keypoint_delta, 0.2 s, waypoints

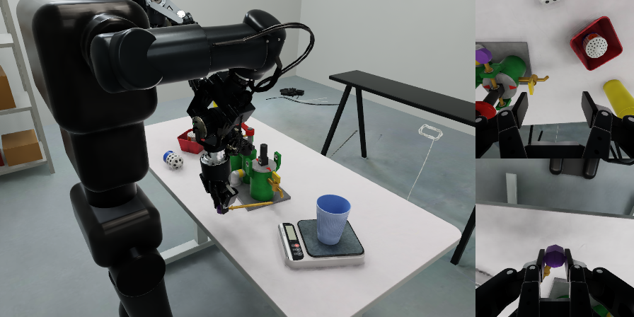R -44 587 807, 8 99 10, -64 -2 77, 28. L -122 426 1205, 20 98 6, -43 3 90, 70. Camera 652, 0 48 88, 100 0 0

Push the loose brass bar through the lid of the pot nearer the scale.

R463460517476498537509498491 L500500500498500504502500496
